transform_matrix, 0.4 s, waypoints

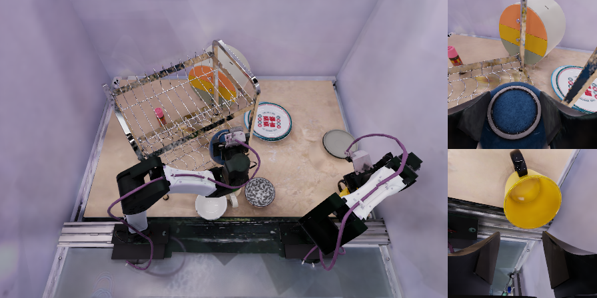R 105 -471 137, 27 -7 -96, 32 -93 16, 60. L 300 -6 208, 98 21 0, 21 -98 1, 71. Camera -172 8 955, 49 0 -87, 0 -100 0
right matrix: 0.907 0.325 0.269 0.105 0.356 -0.932 -0.074 -0.471 0.227 0.163 -0.960 0.137; gripper: 0.060
left matrix: -0.004 0.214 0.977 0.300 0.014 -0.977 0.214 -0.006 1.000 0.015 0.001 0.208; gripper: 0.071

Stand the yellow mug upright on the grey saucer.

right matrix: 0.907 0.335 0.255 0.098 0.337 -0.941 0.039 -0.448 0.253 0.050 -0.966 0.126
left matrix: 0.020 0.189 0.982 0.302 -0.051 -0.981 0.190 -0.010 0.999 -0.054 -0.010 0.197; gripper: 0.031
